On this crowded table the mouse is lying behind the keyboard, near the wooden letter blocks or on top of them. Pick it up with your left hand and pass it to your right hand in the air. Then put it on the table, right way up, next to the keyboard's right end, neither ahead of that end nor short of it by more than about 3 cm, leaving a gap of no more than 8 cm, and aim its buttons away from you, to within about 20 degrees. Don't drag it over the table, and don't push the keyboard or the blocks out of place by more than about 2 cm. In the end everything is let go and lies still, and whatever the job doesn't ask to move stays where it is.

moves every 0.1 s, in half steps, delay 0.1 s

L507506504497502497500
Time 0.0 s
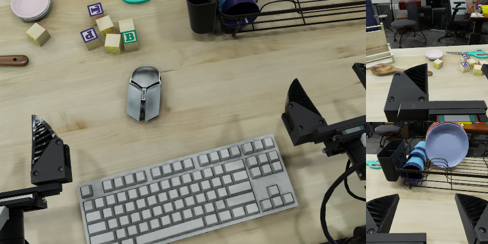C570 R552619314474510596597498526093 L437612291482495598598506518093

L515512507495502497500
L535528518486506491500
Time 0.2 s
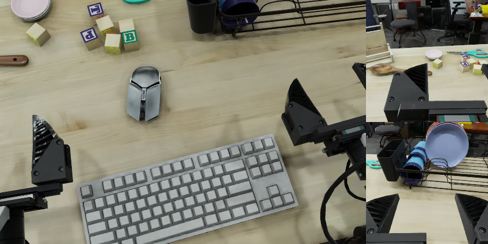C570 R552619314474510596597498526093 L438612292483496599598505517093

L546538522481508486500
L562552534473508482500
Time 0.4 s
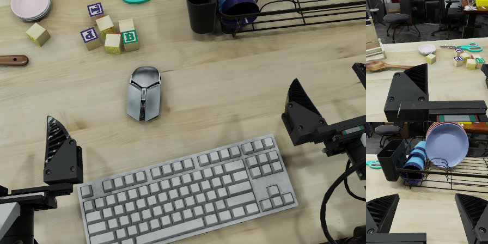C570 R552619314474510596597498526093 L443617293489503599599505511093

L571550540471504482500
L583546550473504484500
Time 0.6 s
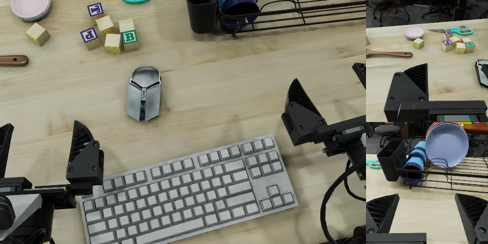C570 R552619314474510596597498526093 L450626296495518598600503504093

L586530559477500485500
L583512569486496487500
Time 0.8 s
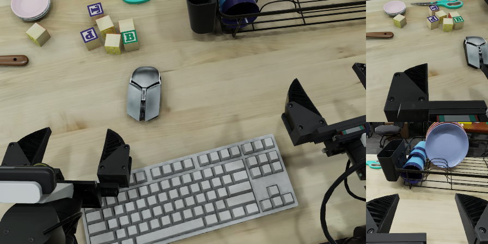C570 R552619314474510596597498526093 L459637298501536593600503497093

L588502576492496488500
L581496570498498491500
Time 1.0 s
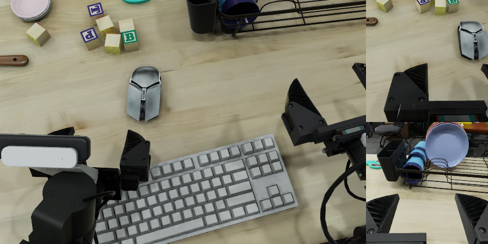C570 R552619314474510596597498526093 L466644301502547588600504495093

L570496564499498494500
L547490549503496495500
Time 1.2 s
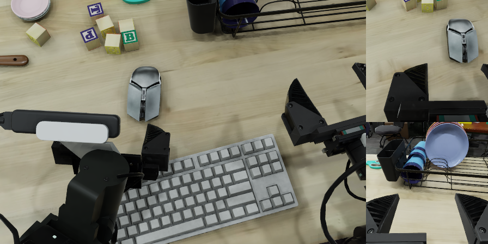C570 R552619314474510596597498526093 L473647305504552586600503493093

L531490535505496497500
L515484524507494497500
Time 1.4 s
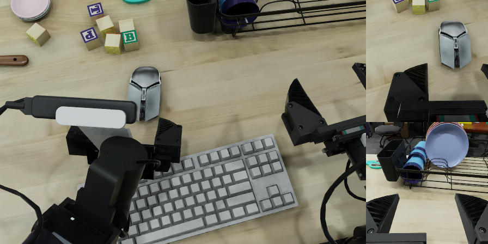C570 R552619314474510596597498526093 L477648308505553585600503492093

L506482518507494497500
L503478517509494496500
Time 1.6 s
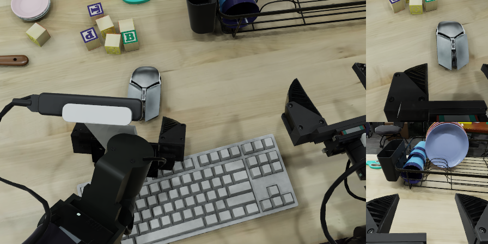C570 R552619314474510596597498526093 L479649309505553584600503492093

L501480516509494496500
L499480514507494497500
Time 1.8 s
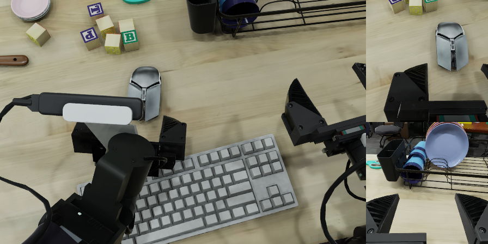C570 R552619314474510596597498526093 L479648309505553585600503492093

L499482514507494497500
L499484512504496499500
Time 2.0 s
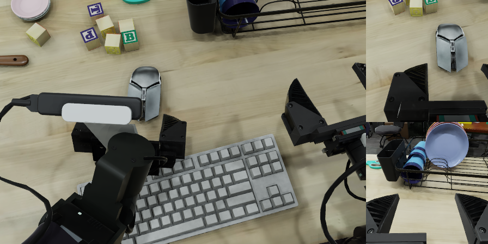C570 R552619314474510596597498526093 L479648310505552585600502493093

L500490508
L500496502
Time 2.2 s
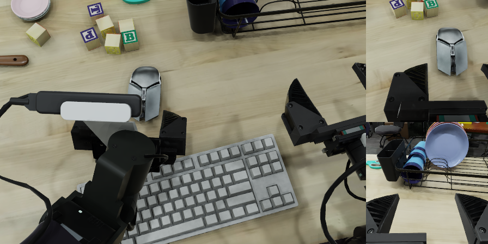C570 R552619314474510596597498526093 L479646311504551586600502494093

hold
hold
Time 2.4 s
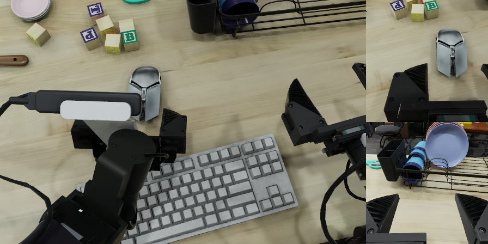C570 R552619314474510596597498526093 L479646311504550586600502495093

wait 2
L503508503
L505514507500500500500
L508532520502500498500
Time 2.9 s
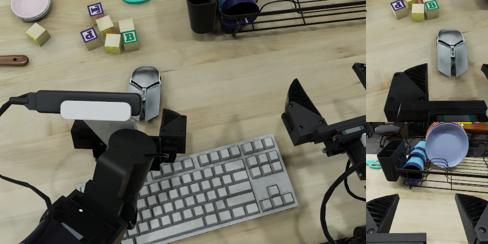C570 R552619314474510596597498526093 L479647311503551586600502495093

L513540534505500497500
L514540542507500495500
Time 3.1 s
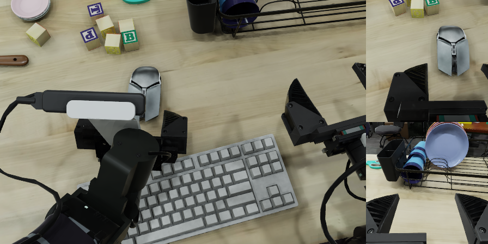C570 R552619314474510596597498526093 L479651312503552585600503495093

L515528544511500494500
L513508546514502491500
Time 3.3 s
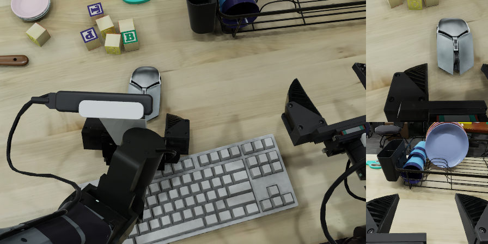C570 R552619314474510596597498526093 L480657313502554584600504495093

L508498541514502493500
L505496532511502494500
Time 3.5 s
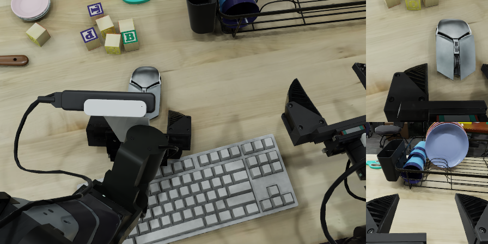C570 R552619314474510596597498526093 L481659316502552585600503496093

L507500526507504495500
L507500516505504497500
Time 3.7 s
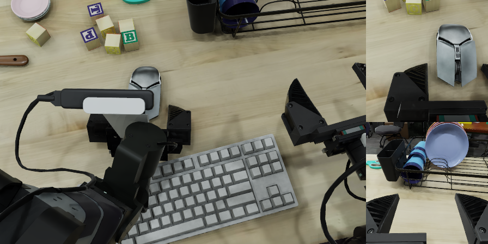C570 R552619314474510596597498526093 L481659319502550586600502496093

L504500511
L503498505
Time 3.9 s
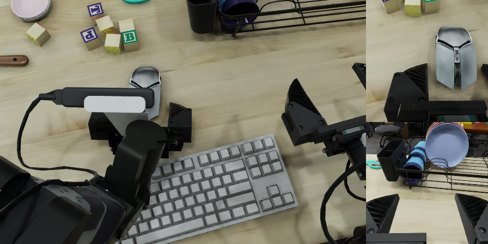C570 R552619314474510596597498526093 L481659320502549587600502497093

hold
hold
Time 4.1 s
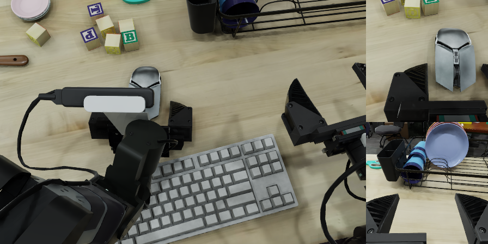C570 R552619314474510596597498526093 L481659320502549587600501497093

hold
L500504500
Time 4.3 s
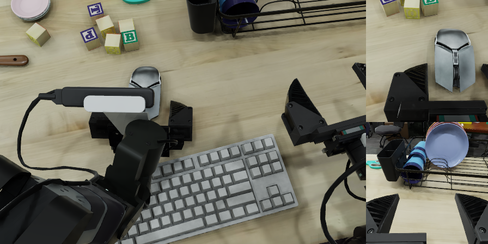C570 R552619314474510596597498526093 L482659320503548587600501496093

L498504500
hold
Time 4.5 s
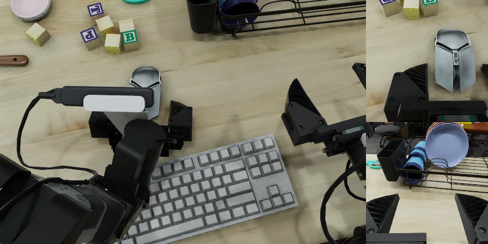C570 R552619314474510596597498526093 L481659320503548587600501495093

hold
L498502498
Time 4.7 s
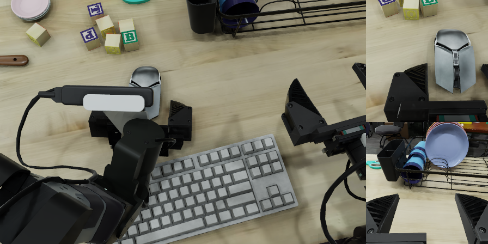C570 R552619314474510596597498526093 L482659321504548587600501495093

L498502498
L498504498
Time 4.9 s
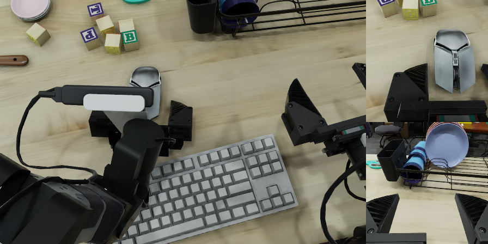C570 R552619314474510596597498526093 L482659321504548587600501495093

L498504498498500500460
L498502498498500500460
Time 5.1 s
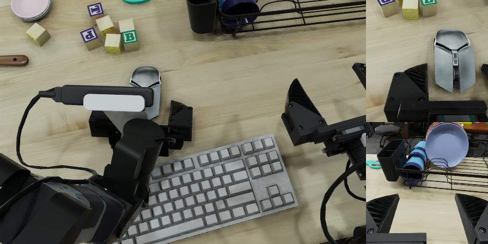C570 R552619314474510596597498526093 L482659320504548587600501495084

L498502498498500500460
L498502498500500500460
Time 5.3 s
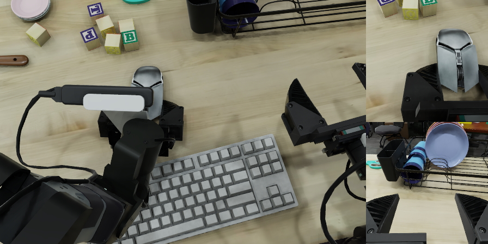C570 R552619314474510596597498526093 L482659321504549587600501494062

L498502498500500500460
L498502498500500500460
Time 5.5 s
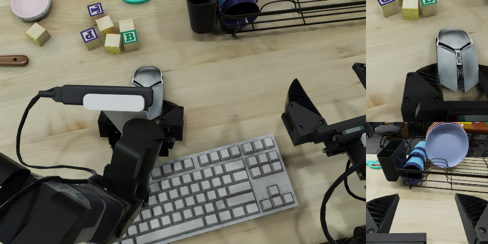C570 R552619314474510596597498526093 L482659321504549587600501494062

R496500501497498495500 L498494498
R489500502494494491500 L498488498
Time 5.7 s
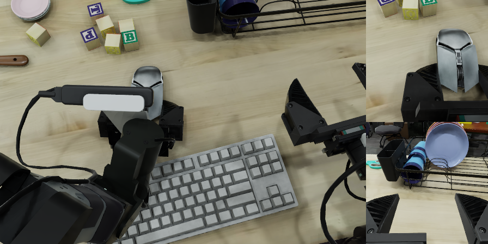C570 R552619314474510596597498526093 L482659321504549587600501494062

R477498503486486479500 L498468498498500502490
R462484504484478468500 L498450498498502502490
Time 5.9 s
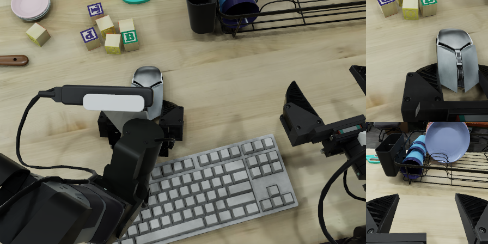C570 R552622315474516595596497527093 L482659320504549587600501494062

R441472506479464455500 L502432500490522510490
R427476507473452445500 L507424506482540517490
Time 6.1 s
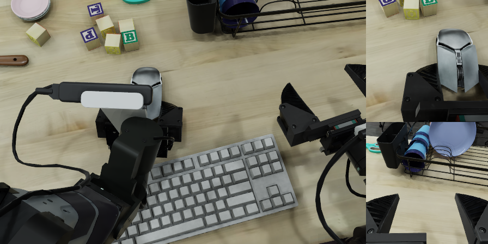C570 R549622316471525592594491532093 L481656319505551586600502493062

R419486505468440438500 L518428504475564523490
R416494502465432435500 L531438496468584526490
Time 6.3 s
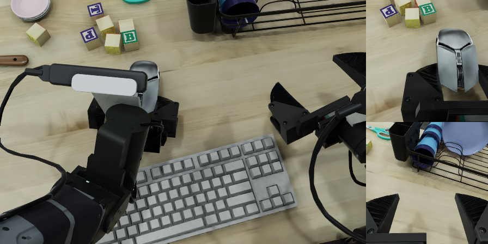C570 R544620317465538586588482544093 L480649321510554584599504486062

R415502496464424439500 L547458479464600525490
R415508488463418441500 L558470465463610519490
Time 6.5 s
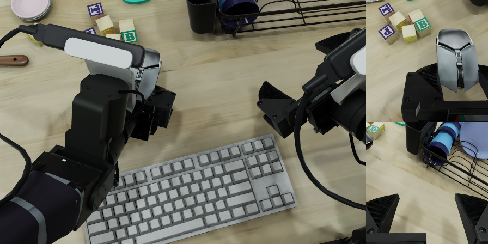C570 R537619320460552575577474559093 L479643324520559578595509469062

R416516480460414447500 L576472453472616506490
R416518474459410452500 L587472449479618493490
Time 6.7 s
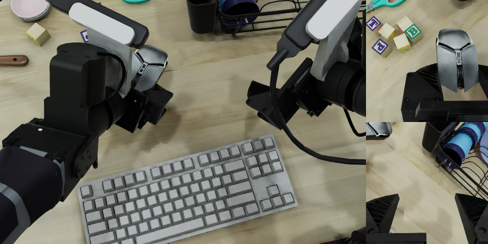C570 R531620322456566561560471575093 L481640324533566567585510448062

R416524470456406458500 L593480446488616479490
R420532462453404463500 L595478447497610467490
